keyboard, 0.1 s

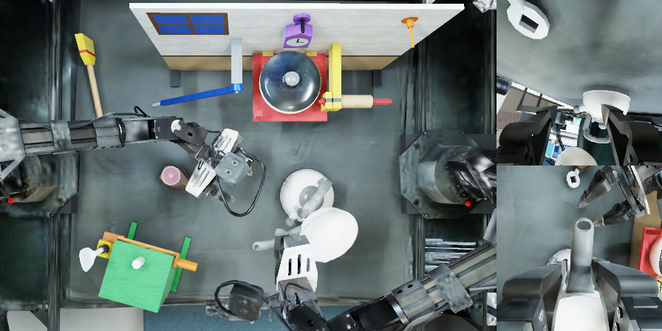R 75 664 -123, -22 85 47, -4 -49 87, 25. L 2 788 -27, 58 64 -50, 54 16 83, 60. Camera 868, 2 100 2, 100 -2 0

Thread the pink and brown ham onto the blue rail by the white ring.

R> d6 r6 w8 i1 e2 j2 x25 L> a3 f1 i1 e1 j2
